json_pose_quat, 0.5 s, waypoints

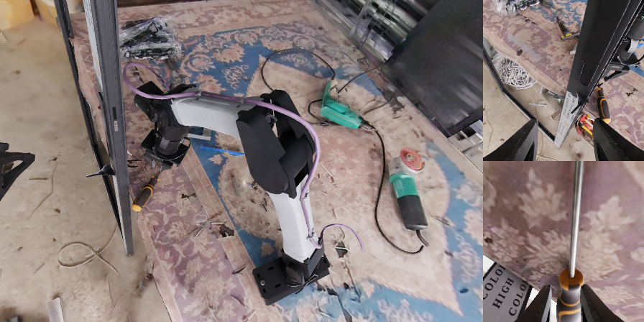R 370 -13 52, -2 28 -96, -64 -74 -20, 20. L 310 198 297, 60 -56 -57, -68 -74 2, 39. Camera 22 23 675, 40 -36 -84, -38 -90 20
{"right": {"position": [0.370, -0.013, 0.052], "rotation": [0.128, -0.931, 0.335, 0.059], "gripper": 0.020}, "left": {"position": [0.310, 0.198, 0.297], "rotation": [0.174, 0.828, -0.319, 0.428], "gripper": 0.039}}

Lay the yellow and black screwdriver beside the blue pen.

{"right": {"position": [0.374, -0.015, 0.039], "rotation": [0.121, -0.930, 0.344, 0.049]}, "left": {"gripper": 0.038}}
